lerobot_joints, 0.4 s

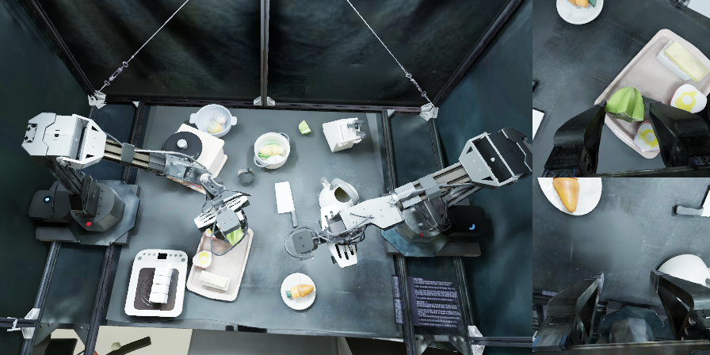R joints 20 -9 33 -1 66 5, -96 -204 129, 1 -1 -100, 96 28 1, 58. L joints 5 8 31 -49 41 97, -68 62 81, -48 -34 -81, -55 83 -3, 44. Camera -320 -19 1040, 41 0 -91, 3 -100 2
{"right_j1.pos": 19.6, "right_j2.pos": -9.1, "right_j3.pos": 32.5, "right_j4.pos": -0.7, "right_j5.pos": 66.2, "right_j6.pos": 4.9, "right_grip.pos": 94, "left_j1.pos": 5.0, "left_j2.pos": 8.2, "left_j3.pos": 31.3, "left_j4.pos": -49.1, "left_j5.pos": 40.9, "left_j6.pos": 96.9, "left_grip.pos": 71}

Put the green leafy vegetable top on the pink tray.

{"right_j1.pos": 19.6, "right_j2.pos": -9.1, "right_j3.pos": 32.5, "right_j4.pos": -0.7, "right_j5.pos": 66.2, "right_j6.pos": 4.9, "right_grip.pos": 93, "left_j1.pos": 4.7, "left_j2.pos": 15.0, "left_j3.pos": 34.2, "left_j4.pos": -57.1, "left_j5.pos": 36.1, "left_j6.pos": 106.4, "left_grip.pos": 45}
